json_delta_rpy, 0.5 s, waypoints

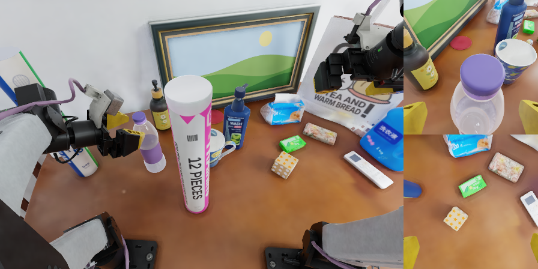R 276 -280 298, 44 -1 -90, -2 -100 0, 94. L 246 207 196, 63 -65 -43, -71 -71 2, 81. Camera -89 5 540, 68 5 -73, 5 -100 -2

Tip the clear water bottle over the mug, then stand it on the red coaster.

{"right": {"position": {"x": -0.1, "y": 0.0, "z": 0.0}}, "left": {"position": {"x": 15.0, "y": -13.0, "z": -29.6}, "rotation": {"roll": 1.8, "pitch": -0.8, "yaw": 0.5}, "grip": 0.85}}
